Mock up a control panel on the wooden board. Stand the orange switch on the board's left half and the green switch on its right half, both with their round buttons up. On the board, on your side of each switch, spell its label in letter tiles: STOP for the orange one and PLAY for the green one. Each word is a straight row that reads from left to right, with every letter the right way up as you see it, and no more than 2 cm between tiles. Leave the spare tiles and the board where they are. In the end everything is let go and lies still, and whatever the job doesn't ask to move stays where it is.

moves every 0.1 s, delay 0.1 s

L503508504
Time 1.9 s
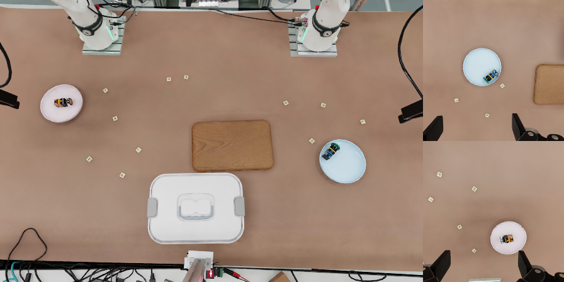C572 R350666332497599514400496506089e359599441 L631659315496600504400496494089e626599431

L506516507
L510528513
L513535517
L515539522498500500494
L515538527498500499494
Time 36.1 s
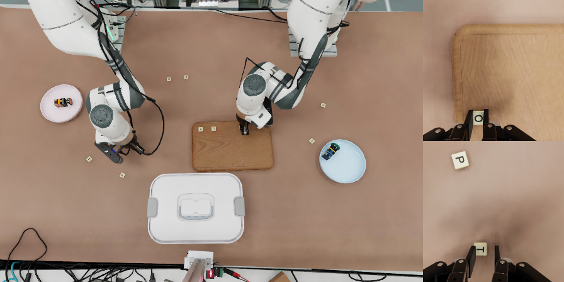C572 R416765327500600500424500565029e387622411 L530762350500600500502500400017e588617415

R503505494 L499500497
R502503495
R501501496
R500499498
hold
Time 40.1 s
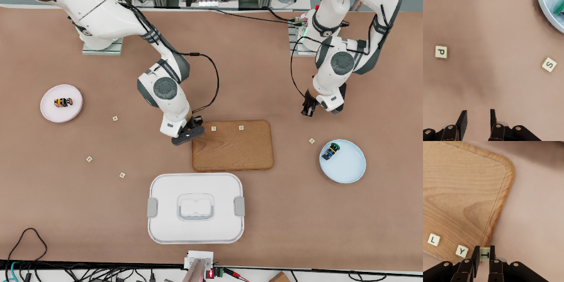C572 R477752339512599495409509460017e398625414 L598756367502600503472504404034e616599434

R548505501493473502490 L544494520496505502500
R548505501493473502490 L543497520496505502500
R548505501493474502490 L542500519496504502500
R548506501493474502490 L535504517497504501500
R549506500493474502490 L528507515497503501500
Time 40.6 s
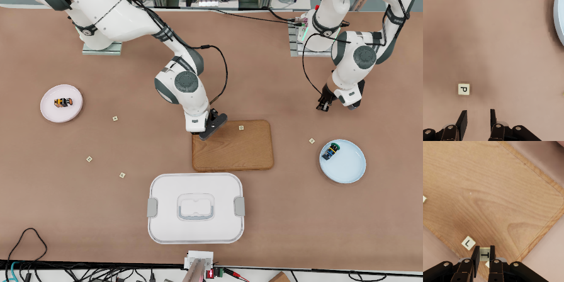C572 R494752343514599494427506432017e403631413 L615757372501600503464503407034e620597438

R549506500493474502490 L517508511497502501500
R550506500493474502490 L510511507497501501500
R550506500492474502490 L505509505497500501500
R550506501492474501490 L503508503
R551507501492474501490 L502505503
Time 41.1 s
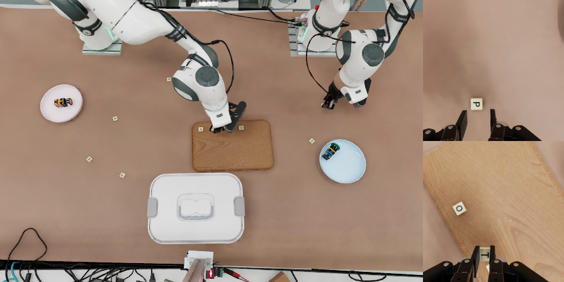C572 R510752346516598492454501411017e410639413 L621759375500600502461502408034e622598437

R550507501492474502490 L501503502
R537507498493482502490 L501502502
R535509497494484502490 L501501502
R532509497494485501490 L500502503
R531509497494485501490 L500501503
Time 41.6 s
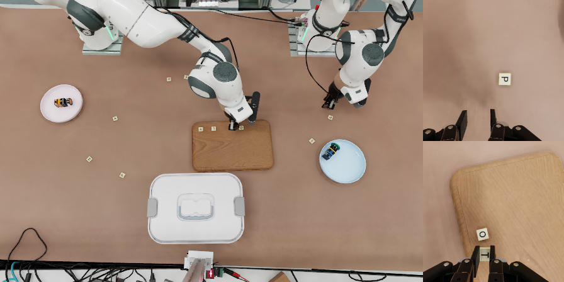C572 R524753348518598491479495402017e416649413 L622760375500600501462501408034e621598435

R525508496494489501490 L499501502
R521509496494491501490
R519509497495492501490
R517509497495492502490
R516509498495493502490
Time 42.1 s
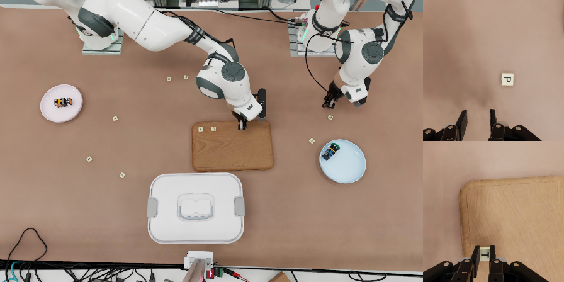C572 R532755349520598490494491401017e420656414 L622760376500600500462500407034e621598435

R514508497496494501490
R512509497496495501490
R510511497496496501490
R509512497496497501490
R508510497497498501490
